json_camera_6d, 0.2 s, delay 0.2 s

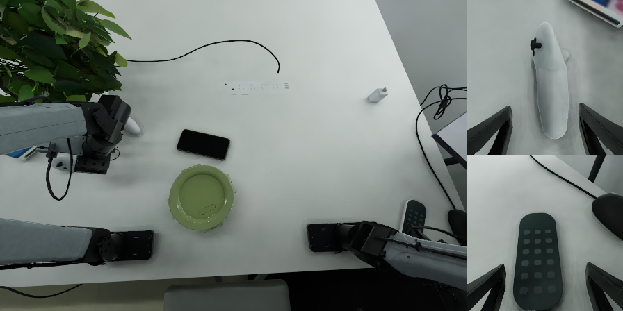R 514 217 476, 38 -49 78, 88 46 -14, 79. L -420 11 520, -72 31 62, -11 -94 33, 68. Camera 552, 2 -31 -95
{"right": {"position": [0.514, 0.217, 0.476], "rotation": [0.290, -0.739, -0.608, 0.878, 0.458, -0.139], "gripper": 0.079}, "left": {"position": [-0.420, 0.011, 0.520], "rotation": [-0.686, -0.165, -0.708, -0.115, -0.937, 0.330], "gripper": 0.068}}

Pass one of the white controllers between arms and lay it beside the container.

{"right": {"position": [0.507, 0.214, 0.466], "rotation": [0.297, -0.740, -0.604, 0.884, 0.452, -0.119], "gripper": 0.080}, "left": {"position": [-0.428, 0.010, 0.540], "rotation": [-0.684, -0.156, -0.712, -0.106, -0.945, 0.309], "gripper": 0.068}}
